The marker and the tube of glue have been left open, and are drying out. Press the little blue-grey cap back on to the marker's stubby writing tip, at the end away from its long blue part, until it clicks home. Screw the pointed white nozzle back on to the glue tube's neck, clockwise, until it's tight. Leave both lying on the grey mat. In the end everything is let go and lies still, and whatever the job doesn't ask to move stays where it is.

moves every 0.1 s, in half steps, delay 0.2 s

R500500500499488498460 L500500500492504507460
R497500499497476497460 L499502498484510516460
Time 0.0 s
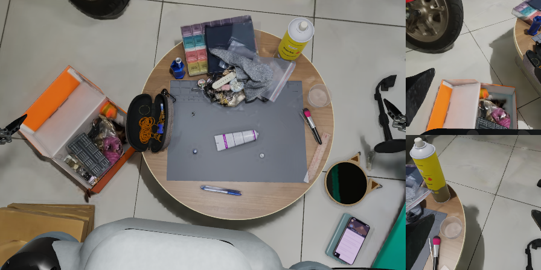C580 R609699311476557579596499529102e613663163 L390702307543560568585499447102e373668165

R506500500496470495460 L500500500478514523460e449410541
R509500501496466495464e531460546 L497500499474516524463e448394550
R511502500494464496476e532460554 L497504497473518526475
R510506499494464496487 L495502498475516526486
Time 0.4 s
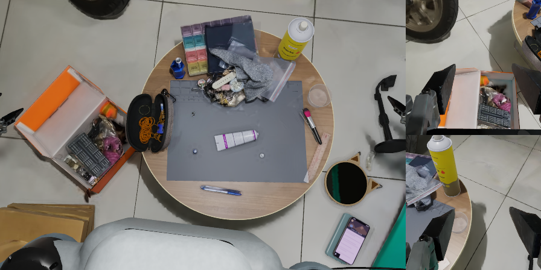C580 R607698310463559572588497547056e617660168 L390702307540572557581501441056e367659171

R511502500497482497500 L496498501486508515500e477456538
R511502502 L499498503496502506500e494478513
hold
hold
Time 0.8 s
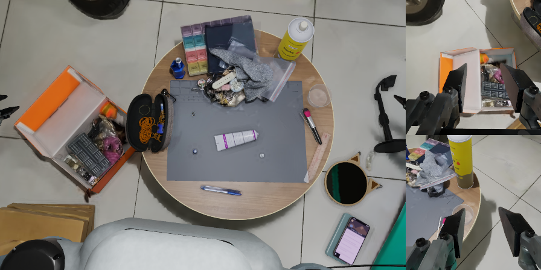C580 R608699310452562562577497563038e621655177 L390703306534584543575504434036e360647181

hold
R492512503499498498500e502498506
R468546505496492495500e505496515
R428592506490484489500e513492530
R387630498486476486500e515490543
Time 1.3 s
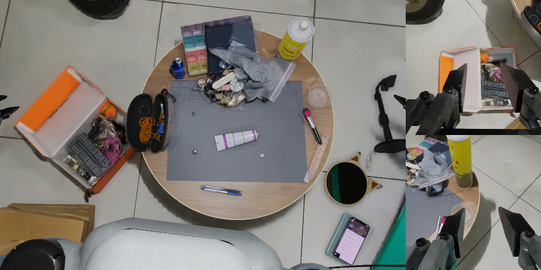C580 R607701311452563562577496564038e622654178 L390703306533584543575504434036e359646181

R349652481486468484500e519488553
R323664454486462484500e519488561
R299658424489456487500e518486568
R287642391492454494500e515486571
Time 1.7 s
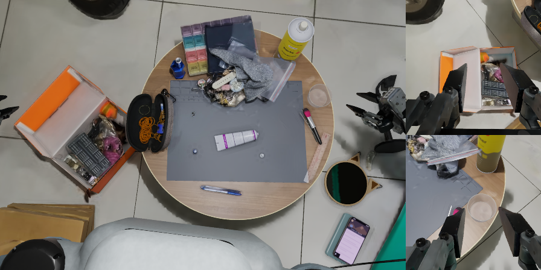C580 R585726310451573549565492576038e625652186 L390703306533584543575504434036e359646181

R286616361492454501500e513490572
R295586341492456507500e508492571
R311552336494462513500e505492568
R338524343495470515500e504488564
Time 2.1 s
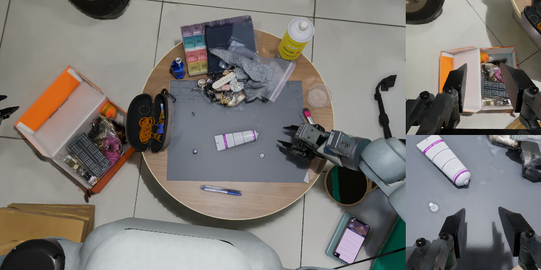C580 R546753290443577530539493592038e627650200 L390703306533584543575504434036e359646181

R370500359495476515500e502492552
R407490393496482512500e501496538
R445488435496490508500e500498523
R477494472497496503500e499500509
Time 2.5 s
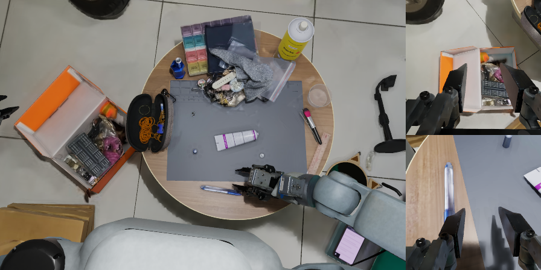C580 R517757262432572516520497598038e628648211 L390703306533584543575504434036e359646181

R494498494
hold
hold
hold
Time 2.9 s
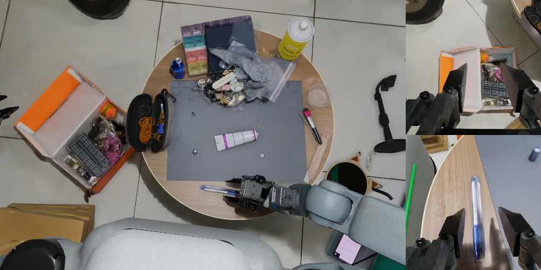C580 R512756256430570513517499598038e628648214 L390703306533584543575504434036e359646181

hold
L503502503500502500500e499502503
L516506509500508500500e491504516
L534514518501516502500e482506534
L552524528501524504500e476508551
L573530534501530504500e470512570
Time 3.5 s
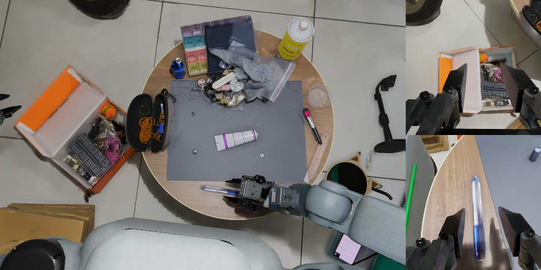C580 R512756256430570513517499599038e628648214 L392704307534584541573504431036e358646184

L589536536501538504500e467514588
L606540535502546506500e469512604
L619544530503550508500e474512617
L631544524503554509500e480510630
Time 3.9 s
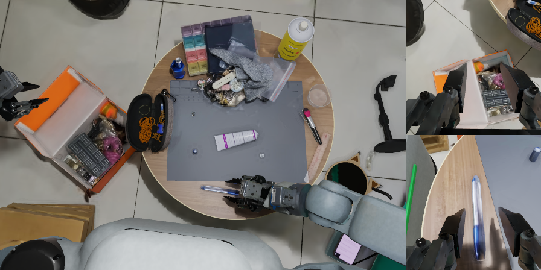C580 R512756256430570513517499599038e628648214 L407710314540585533554507416036e352648200

L641546514506560511500e491506643
L647548501507566513500e505502651
L647552489507568514500e517500657
L646554474508570516500e534494662
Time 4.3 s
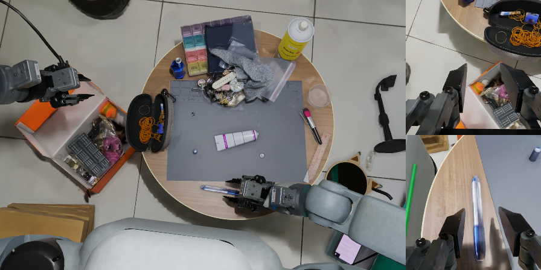C580 R512756256430570513517499599038e628648214 L434720319544588519516514402036e349650227

L639552462509572518500e550486660
L631550450510574518500e567482654
L617552442510576518500e581480645
L602554434511574519500e595476636
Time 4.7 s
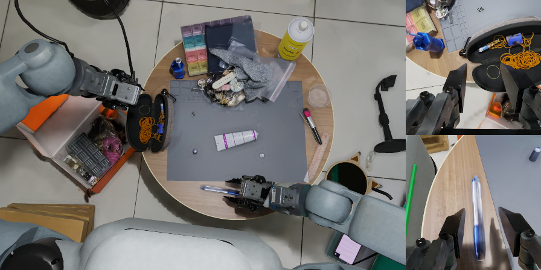C580 R512756256430570513517499599038e628648214 L463731314538592504465519408036e357648260

L585552434512572521500e605472624
L568550434512570521500e613470609
L554548436512568521500e615468593
L541548441511564519500e616468576
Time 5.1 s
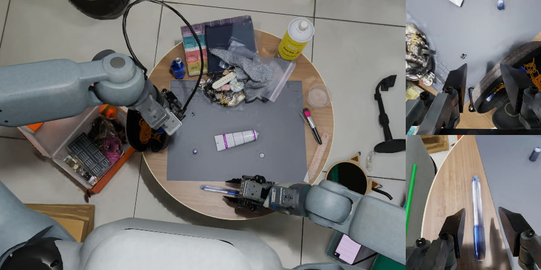C580 R512756256430570513517499599038e628648214 L483741301524597496421518441036e377644286

L526544448511558519500e610470561
L517538458510552518500e603472546
L511532464510548516500e593476535
L503528473509540514500e581478525
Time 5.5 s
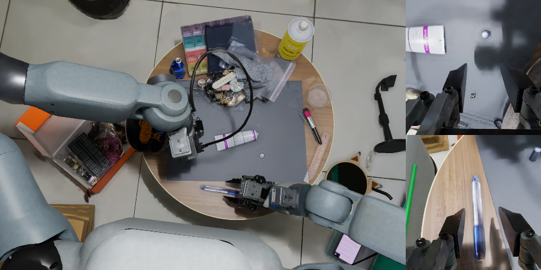C580 R512756256430570513517499599038e628648214 L491751289509600497402509483036e399638301

L499522479507532513500e565482517
L499514485505522509500e548488511
L497508492502512506500e527492505
L497504497501506502500e509496501
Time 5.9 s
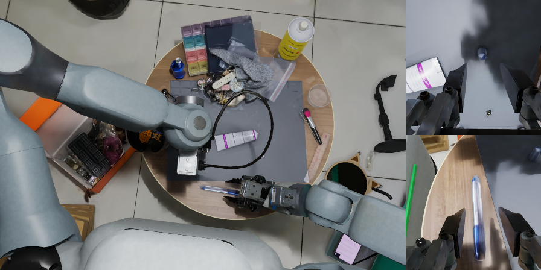C580 R512756256430570513517499599038e628648214 L492756284500600502400500509036e415634306

hold
hold
hold
hold
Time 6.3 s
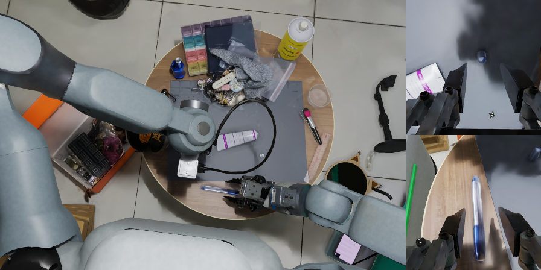C580 R512756256430570513517499599038e628648214 L492757283499600503401498513036e418634307

R497502499 L500502500
R493504498 L500504500
R492504501 L500506500
R494504500 L500506500
R494504500 L500508500
R492506501 L500508500
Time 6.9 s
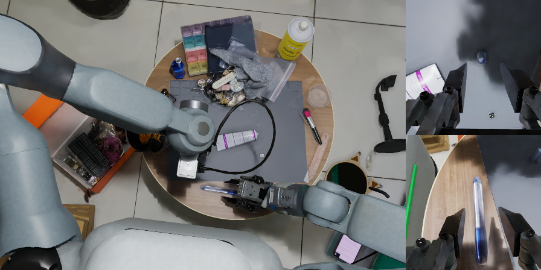C580 R511757256430570512517500599038e628648217 L492757283499600503401498514036e418634307

R492506501 L500508500
R494504500 L503508501
R494504500 L503508501
R492504501 L501508502
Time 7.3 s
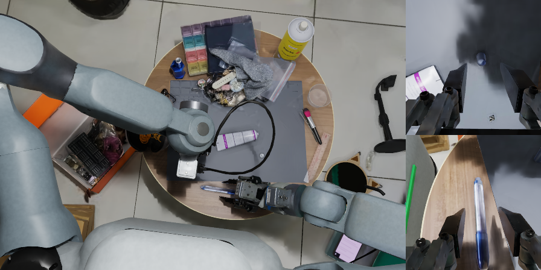C580 R509758256430571512517500599038e628649221 L492759283499600502401498514036e418635307

R490504501 L501508502e496516501
R492504501 L500508500e496518501
R494504500 L502506499
R492504503 L501506502
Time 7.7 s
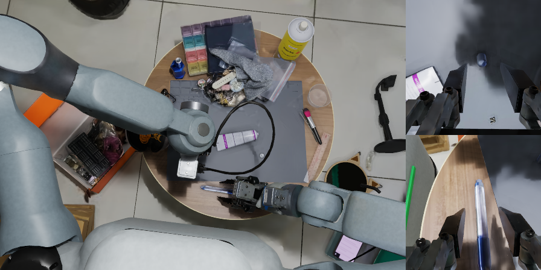C580 R508759256430571512517500599038e627649224 L492760283499600503401498514036e418636308

R492504503501498502500 L501506502
R492504501 L501506502
R494506502 L501508502
R492506501 L501508502
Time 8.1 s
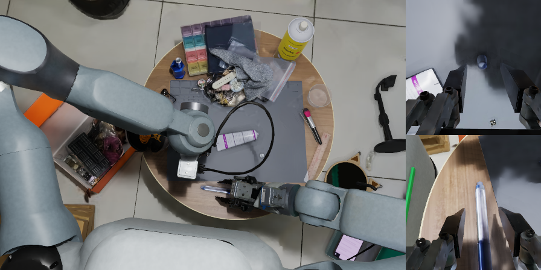C580 R506760256430570512516500599038e626650228 L492761283499600502401498514036e418638308

R492506503e494498530 L500508500
R494504500e494496530 L500508500
R496504501 L502508499
R494506502 L503508501
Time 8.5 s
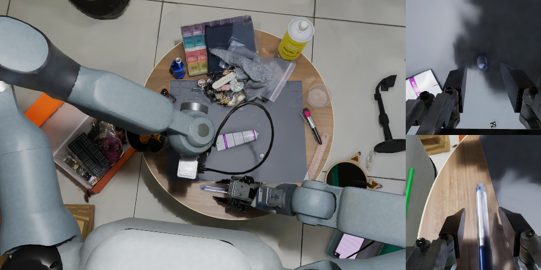C580 R505761256430570512516500599038e625650232 L492762283499600502401498514036e418638308

R492506503 L501508502e496518501
R492504501 L501508502e494518502
R494504502 L502506499
R496508501e490498527 L501506502
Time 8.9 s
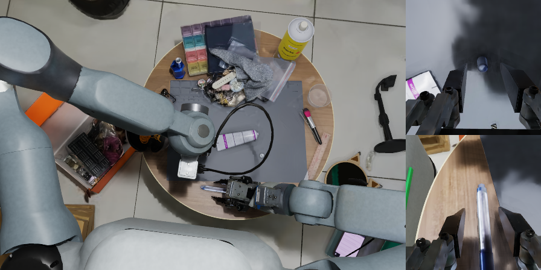C580 R504762256430570512516500599038e624650236 L492763283499600503401498514036e418640308

R497508503e490496531 L501508502
R498508501 L500508500
R499504503 L500504500
hold
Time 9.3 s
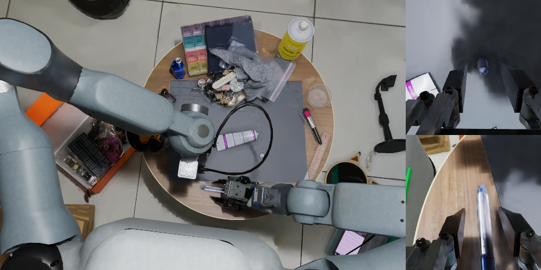C580 R503764256430570512516500599038e623651240 L492764283499600502401498514036e418641308

hold
hold
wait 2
R501500502500500500487 L503502501500500500489
R503500501500500500487 L503502501500500500489
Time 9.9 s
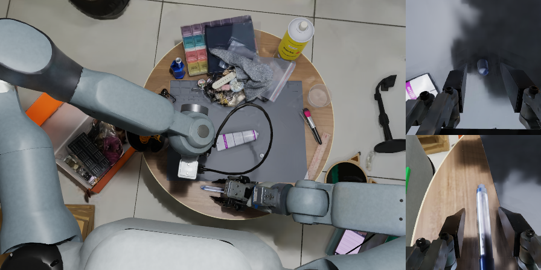C580 R503764256430570512516499599038e623651241 L492765283499600502401498514036e418642308

R503500501500498500466 L503502501500500500467
R501498502500498500472 L502500499500500500472
R501500502500500500483 L500500500500500500484
R500500500500500500488 L500500500500500500489
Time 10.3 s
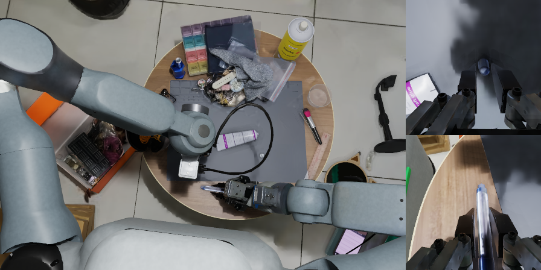C580 R503764256429570511516500599015e623651241 L492765283499600502401498514014e418642308

R500500500500500500488 L500500500500500500489
R500500500500500500488 L500500500500500500489
R501488504 L500476500499498498490
R501476510 L499454498499498496490
R499468515499500509490 L501448497494494483490
R498468518500500517490 L501456496488488472490
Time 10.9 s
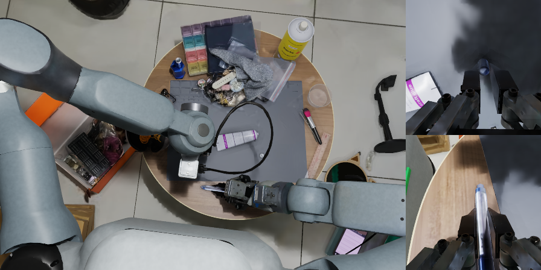C580 R503763257429570511516500599013e623650240 L492763283499600502401499513012e415641307

R504476522498500520490 L496464495485484469490
R506480523498500520490 L500466494484486467490
R507482527498500520490 L499470492486486467490
R506484528498500520490 L497472492486486467490
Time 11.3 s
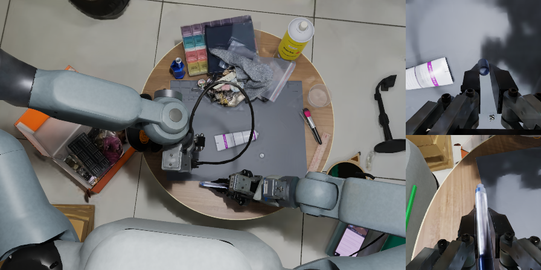C580 R502756260421561510515503599013e624648236 L493754283518598495402519504012e397640300

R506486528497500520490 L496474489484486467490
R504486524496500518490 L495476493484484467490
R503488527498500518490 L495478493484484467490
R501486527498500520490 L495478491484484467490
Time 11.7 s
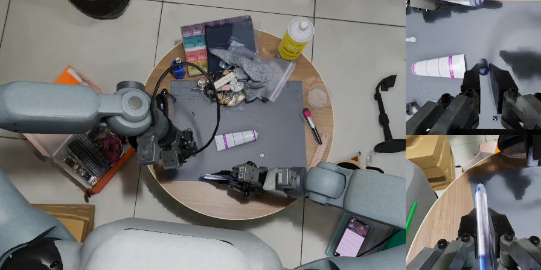C580 R503752265413548508514507599013e624649236 L493748282543590488410542491011e377643287

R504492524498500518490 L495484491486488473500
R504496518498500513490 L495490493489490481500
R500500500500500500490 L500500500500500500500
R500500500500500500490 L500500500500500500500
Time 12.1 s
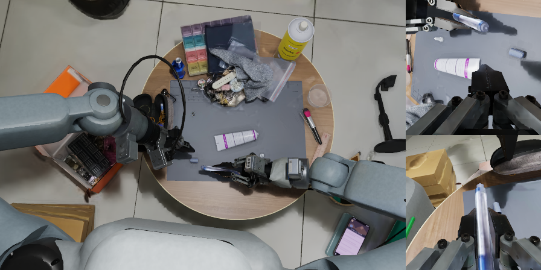C580 R503748270407536508512510599013e623651240 L493743281562577485422559478000e365647274

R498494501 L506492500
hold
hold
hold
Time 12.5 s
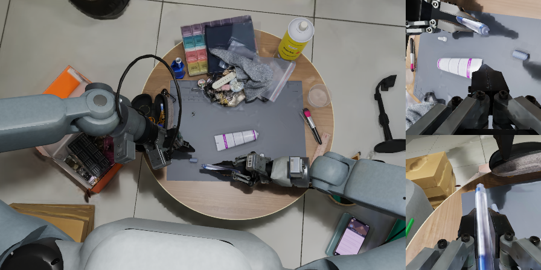C580 R503748270407535508513510599013e623651240 L493742281563576485423560477000e364648273

hold
hold
hold
hold
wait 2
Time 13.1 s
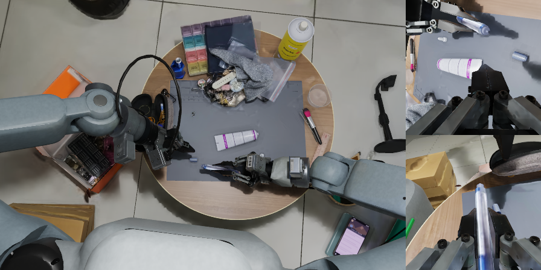C580 R503748270407535508512511599013e623652240 L493742281563576485423560477000e364648273

hold
hold
hold
hold
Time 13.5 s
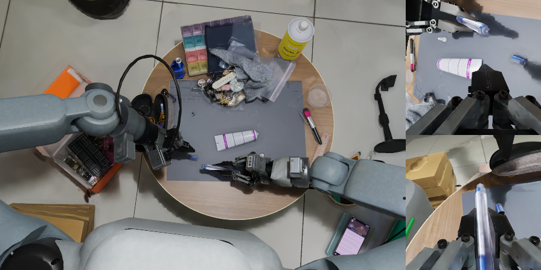C580 R503748270407535508512511599013e623652240 L493742281563576485423560477000e364648273

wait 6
L497504499496494501514
L495508498494490502508
L492510496491484505509
L495508493487478507500
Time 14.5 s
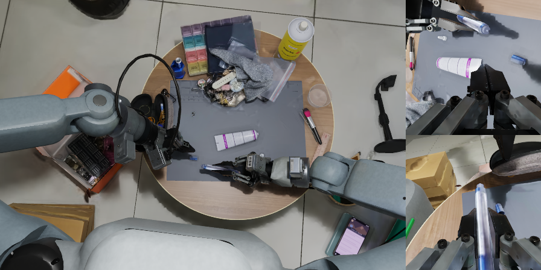C580 R503748270407535508512511599013e623652240 L493743281564576485424559473005e364648273

L495508491486474507510
L494510489484472508508
L494510489484472510512
L495510491484472510509
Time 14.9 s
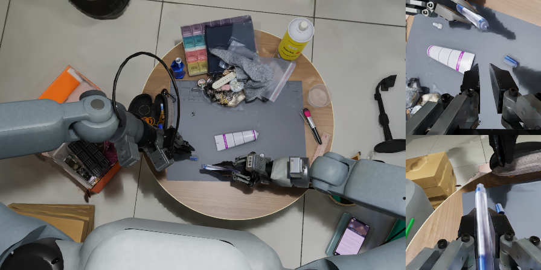C580 R503748270407535508512511599013e623652240 L492745281562578490427552455014e363649271

L495510491484472508513
L495512493484470508509
L495512493484470508510
L497510492484472508506
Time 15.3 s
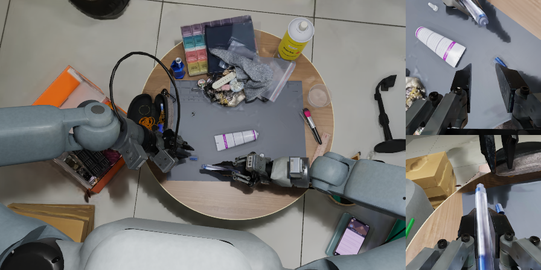C580 R503748270407535508512511599013e623652240 L490748281559581493437541434028e363650271

L497512492484472508500e508496512
L498512494484472508500e510494516
L495512493484474508500
L498512494486474507500
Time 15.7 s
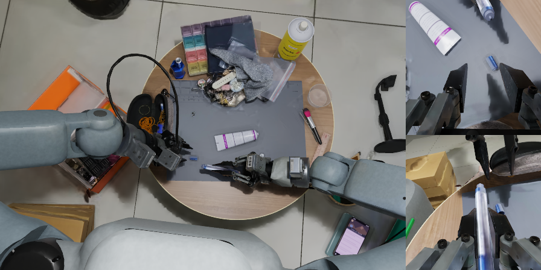C580 R503748270407535508512511599013e623652240 L489751280555583496452528417035e363650271

L500508494491484505500
L502506493491486505500e512492517
L501506497489482506500e514488521
L499506496491484505500
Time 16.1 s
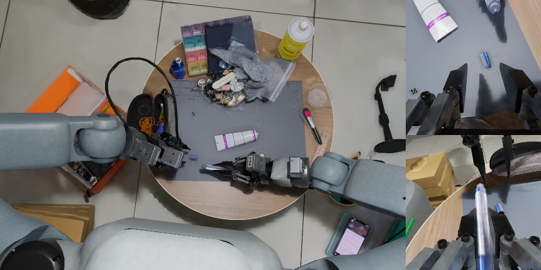C580 R503748270407535508512511599013e623652240 L488753280552586497465517408035e364651273

L499506496491484505500
L501508496489482506500
L503508497489482506500e519486525
L503504497494490502500e519474525
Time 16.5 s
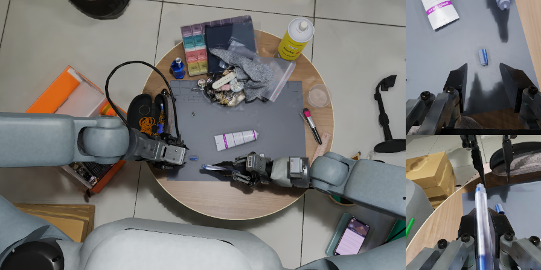C580 R503748270407535508512511599013e623652240 L487755280549587497478509403035e366650276

L498504501499494503500
L498508501497492503500
L501508497495492504500
L504508499495492504500e521484524
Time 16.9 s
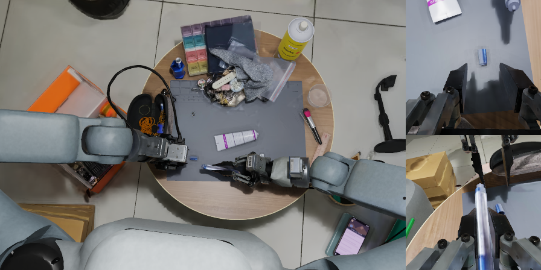C580 R503748270407535508512511599013e623652240 L488756280547588497487504401035e369648279

L503508501495492504500e525478527
L499510503497492503500
L499506503
Le506492506
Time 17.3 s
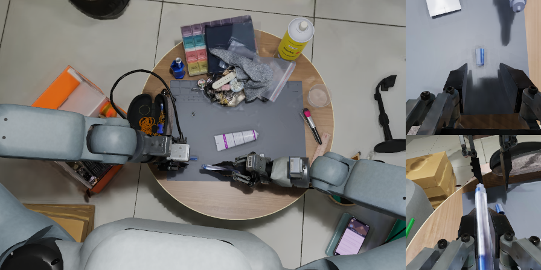C580 R503748270407535508512511599013e623652240 L488758280545589497493500400035e372647283

Le506490506
hold
hold
hold
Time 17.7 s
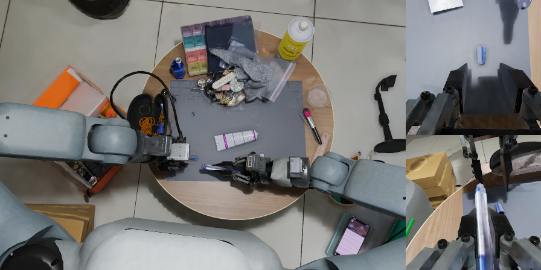C580 R503748270407535508512511599013e623652240 L488759280545589497495499400035e373646284

L504502501
L506504500
L506506500e522484520
L506508500e525478523
L501510504
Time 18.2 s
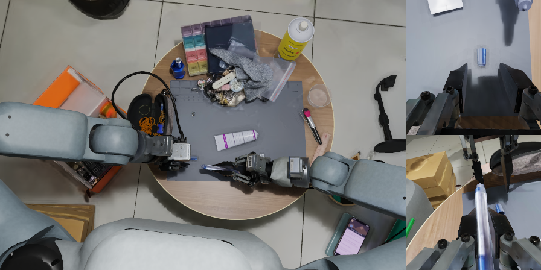C580 R503748270407535508512511599013e623652240 L489759279545589497495499400035e374646285

L503510503
L505508502e521486518
L506508500e526482520
L501508502
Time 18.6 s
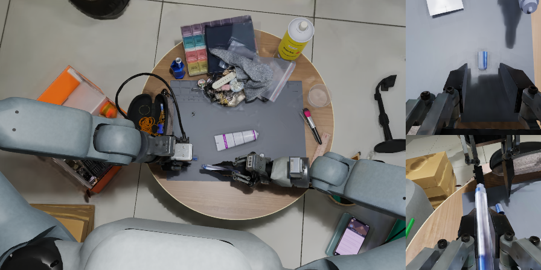C580 R503748270407535508512511599013e623652240 L490761280545589497495499400035e378644288

L503508501
L504508501
L504508501e522488515
L504510501e525486517
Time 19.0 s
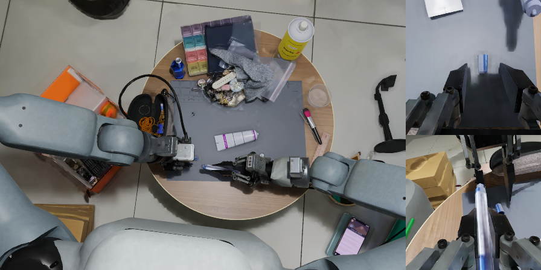C580 R503748270407535508512511599013e623652240 L491762280545589497495500400035e382642291

L501512502
L501512502
L500510500
L500510500
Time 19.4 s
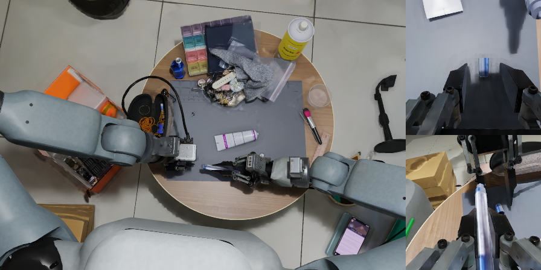C580 R503748270407535508512511599013e623652240 L492764280545589497495500400035e385641294

L500510500e514494510
L499508498e514492510
L496508501
L499510503
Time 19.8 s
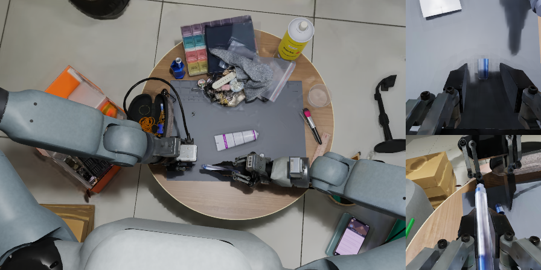C580 R503748270407535508512511599013e623652240 L492765280545589497495499400035e387641295

L499508503
L500500500
L500500500
hold
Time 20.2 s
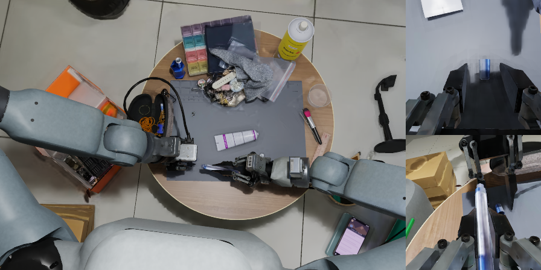C580 R503748270407535508512511599013e623652240 L493765280545589497495500400035e387640295

hold
hold
hold
L497500499499500498490
L496500499499500498490
